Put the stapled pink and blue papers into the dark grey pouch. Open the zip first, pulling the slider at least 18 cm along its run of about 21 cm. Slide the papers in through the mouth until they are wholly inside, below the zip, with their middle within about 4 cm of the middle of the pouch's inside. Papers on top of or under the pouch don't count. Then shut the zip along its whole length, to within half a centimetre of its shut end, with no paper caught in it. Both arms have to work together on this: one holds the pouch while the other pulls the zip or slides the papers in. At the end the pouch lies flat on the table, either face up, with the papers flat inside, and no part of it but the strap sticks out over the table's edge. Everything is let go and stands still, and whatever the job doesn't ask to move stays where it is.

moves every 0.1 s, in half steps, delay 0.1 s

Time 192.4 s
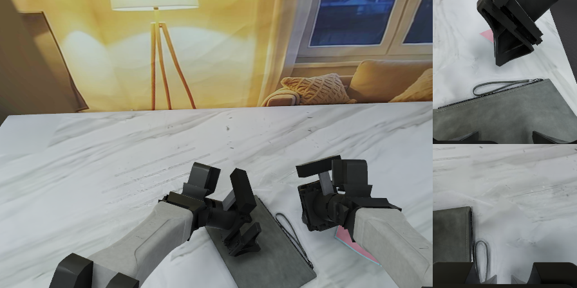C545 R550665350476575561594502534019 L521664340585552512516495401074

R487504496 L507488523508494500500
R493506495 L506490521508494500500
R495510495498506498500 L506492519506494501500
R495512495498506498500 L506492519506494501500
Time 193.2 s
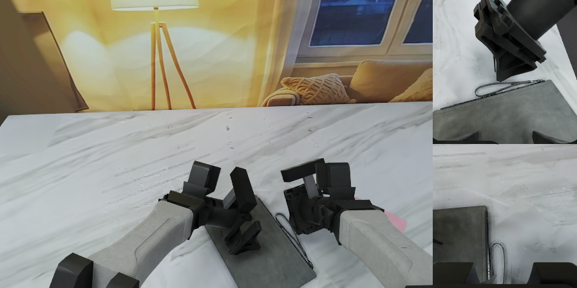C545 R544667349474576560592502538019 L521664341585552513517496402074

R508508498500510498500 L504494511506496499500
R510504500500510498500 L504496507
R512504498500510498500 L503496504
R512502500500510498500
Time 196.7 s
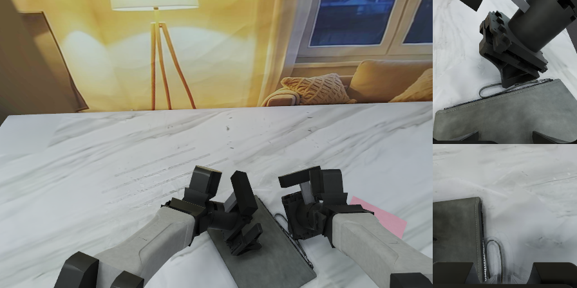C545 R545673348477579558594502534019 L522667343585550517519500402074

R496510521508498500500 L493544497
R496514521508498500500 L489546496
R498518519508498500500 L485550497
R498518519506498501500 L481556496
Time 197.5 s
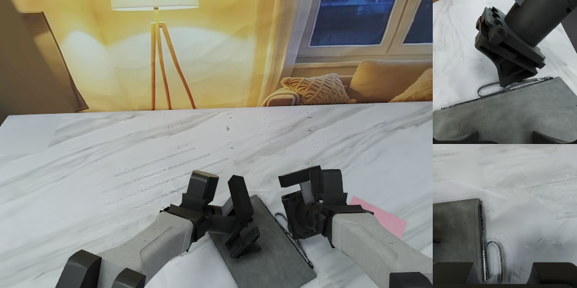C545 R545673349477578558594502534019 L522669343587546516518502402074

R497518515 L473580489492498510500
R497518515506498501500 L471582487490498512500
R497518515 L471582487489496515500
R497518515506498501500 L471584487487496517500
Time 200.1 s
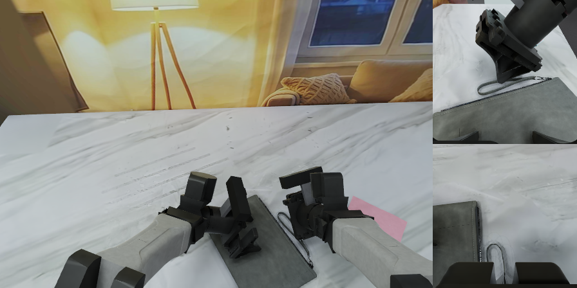C545 R546673350479575563595499533000 L522669343589544516516503401074

R470456545520496510500 L471582487487496517500
R460454567525496511499 L471584487487496517500
R451454589529496511499 L471584487487496517500
R450454608533496512499 L471582487487496517500
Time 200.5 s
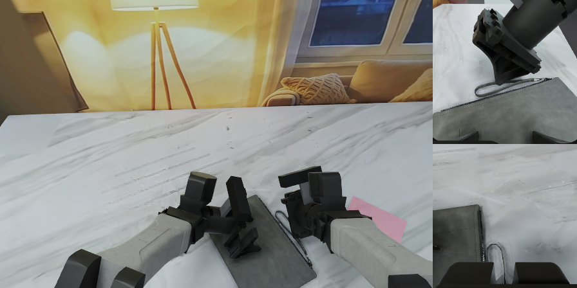C545 R543673352478574564595501532000 L522669343589544516516503401074

R451454612535498511499 L471582487487496517500
R453452611535500509499 L471584487487496517500
R452452609535500509499 L471584487487496517500
R454452609535502509500 L471584485487496517500
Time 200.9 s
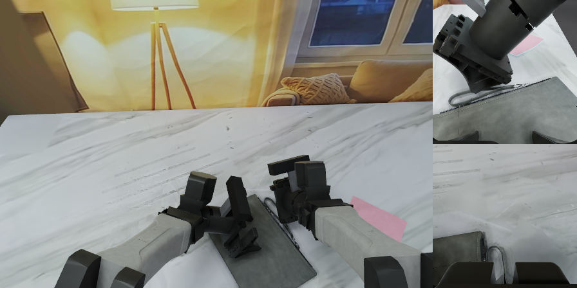C545 R537673363475569568595502533000 L522669343589544516516503401074

R456452607535504509499 L471584485485496515500
R458454606534506507499 L471584485485496515500
R458452606534506507499 L470584484485496515500
R460454604532506508499 L472584483485496515500
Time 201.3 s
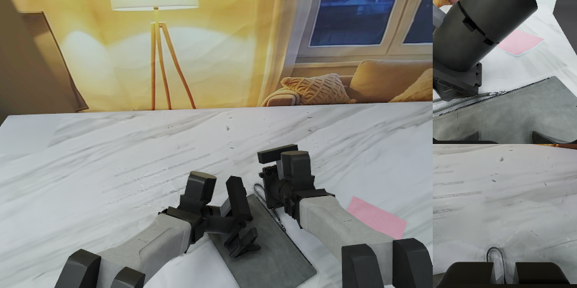C545 R530673377475561575595502531001 L522669344589543516516504401074

R461454604532508508499 L472584483485496515500
R464454597532508506499 L472584483483496516500
R474456576527508505499 L472584481483496516500
R478456565525506505499 L472584481483496516500
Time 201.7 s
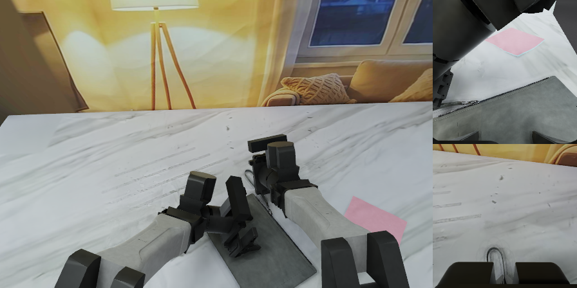C545 R525672388476555580596501528001 L522669344589543517516505401074

R482458561524506506499 L472584481483496516500
R483460560524506506499 L472584481483496516500
R484462554521506504499 L472584481483496516500
R487464545519504504499 L472586481483496516500
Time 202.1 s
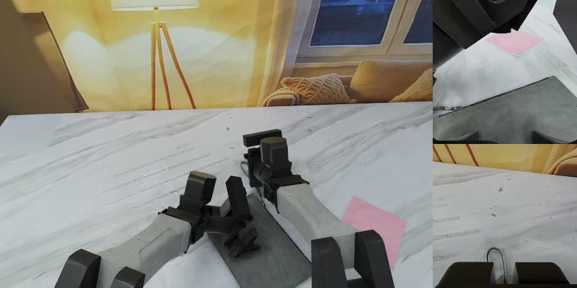C545 R522671394477551583597501526001 L522669344589543517516505401074

R488466541517504503499 L472586481483496516500
R491468538517504503499 L472584481483496516500
R491470536515504503499 L472584481483496516500
R491472535515504503499 L472584481483496516500
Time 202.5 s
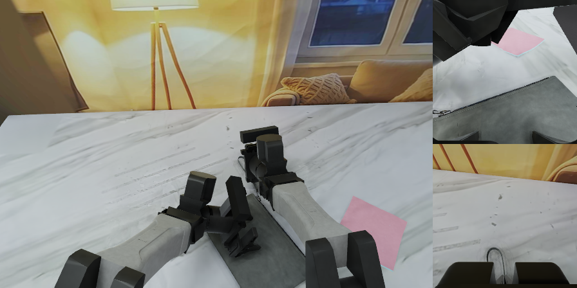C545 R521670397478548585597501524001 L522669344589543517516505401074

R491472528513502502499 L472584481483496516500
R496476521511502502499 L472584481483496516500
R500474518510502500499 L472586481483496516500
R500472518511502502499 L472584481483496516500
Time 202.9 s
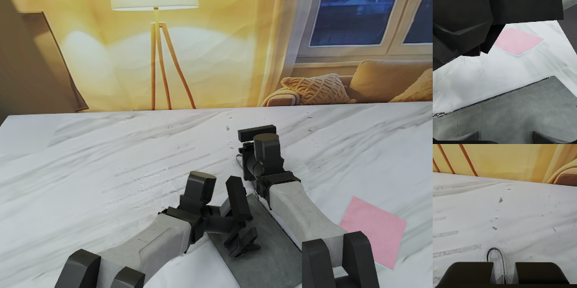C545 R520671399479547586597501524001 L522669344589543517516505401074

R500472518511500502499 L472584481483496516500
R500472518511500502499 L472586481483496516500
R500470518511500502499 L472586481483496516500
R500470518511500502499 L472584481483496516500
R500470518511500502499 L472586481483496516500
R500472518511500502499 L472584481483496516500
R500472518511500502499 L472584481483496516500
R500472518511500502499 L472586481483496516500
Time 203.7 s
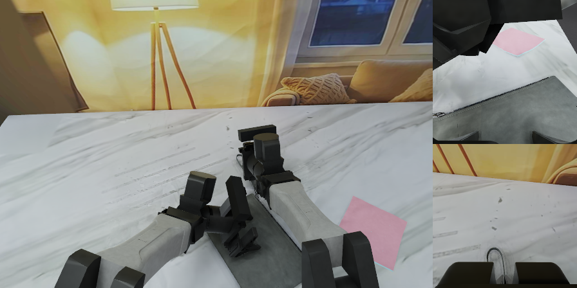C545 R520671399479547586597501523001 L522669344589543517516505401074

R499472516511500502499 L472586481483496516500
R499470516511500502499 L472584481483496516500
R499470516513500502499 L472586481483496516500
R499470516513500502499 L472586481483496516500
R499470516511500502499 L472584481483496516500
R499470516511500502499 L472586481483496516500
R499470516513500502499 L472584481483496516500
R499470516513500502499 L472586481483496516500
R499472516513500502499 L472586481483496516500
R499472516513500502499 L472584481483496516500
R499472516513500502499 L472586481483496516500
R499470516513500502499 L472586481483496516500
R499472516511500502499 L472586481483496516500
R499472516511500502499 L472584481483496516500
R499472516511500502499 L468556484483496516500
R499472516511500502499 L466526484483496516500
R499472516511500502499 L463498487483496516500
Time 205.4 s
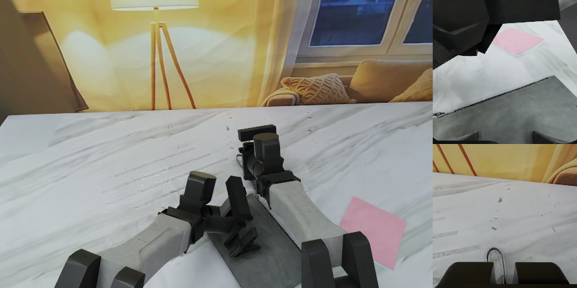C545 R520671399479547586597501523001 L522669344589543517516505401074

R499474515511500502499 L456470486483496516500
R500478510508500500499 L453444487484496513500
R501488506 L459434488488498511500
R502496500 L453428489495502503500
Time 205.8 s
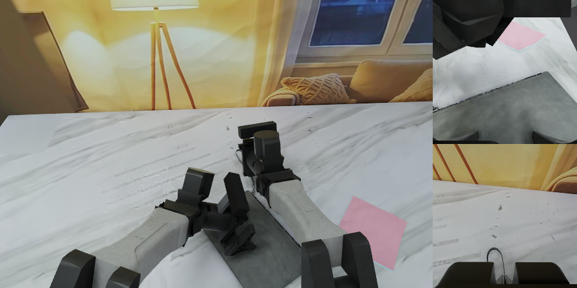C545 R519667401479543588597501523001 L518668343586549516518499402074

R503506495 L445430491500506498500
R516514487493502497499 L435440489503508493500
R527518482489506496499 L430446485504512489500
R547522472487510496499 L433452479505514485500
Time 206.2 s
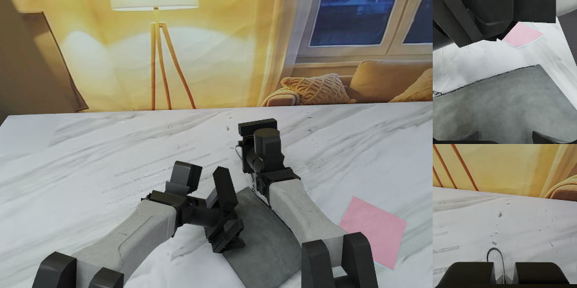C545 R519665403478539590597501523001 L509664343585550514518497402074

R568526462483514495499 L436462468505516485500
R587524454479518496499 L440468463503518485500
R591500457481520498499 L446468464503518485500
R571474468489516498499 L460464471504514487500
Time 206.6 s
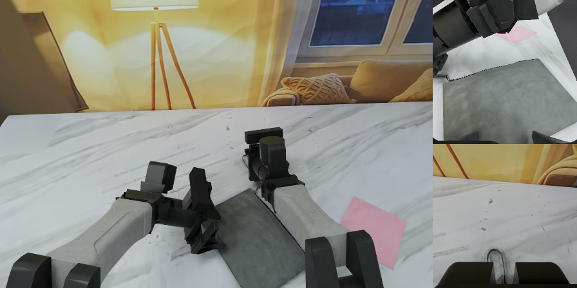C545 R526672400483545588598501518001 L500663341588546511514497401074

R561468467491514498499 L466464472504514487500
R548470466491512498499 L470466473504512487500
R542474465492510500499 L473466475502512487500
R543476469492510500499 L473468479502508489500
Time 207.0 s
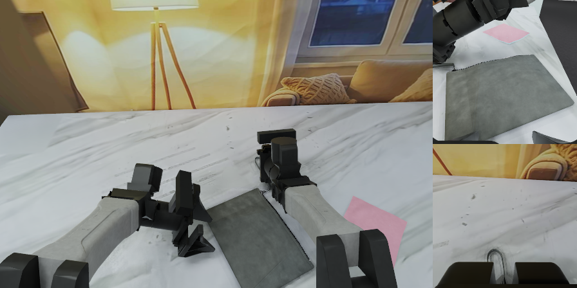C545 R534672398489547588599500512001 L495663339590543508510498400074

R543476471492508500499 L476468482502508489500
R542474473492508500499 L485468489502506491500
R539476472492508500499 L490468490502506491500
R537476470491508498499 L495468495503504493500
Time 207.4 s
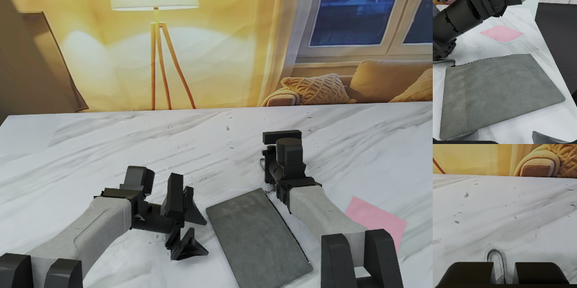C545 R538672397492548588600501509001 L492663337591541505507497400074

R534478467491508498499 L495468497503502493500
R531478469491506498499 L494468499503502493500
R527476472492506500499 L494468501503502493500
R524474475494504499499 L494468501503502493500
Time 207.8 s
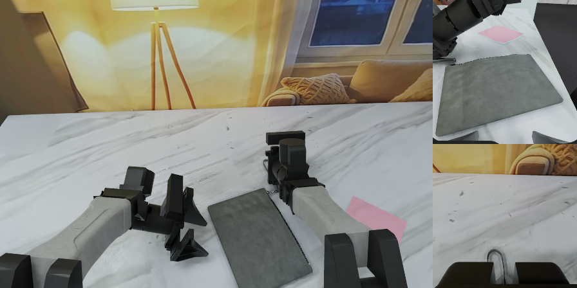C545 R539673396493549587600500508001 L492663337591541505507497400074

R521476473494504499499 L494468501503502493500
R519476474494504499499 L494466501503502493500
R517474474494504499499 L494468501503502493500
R518474476494504499499 L495468503505500493500
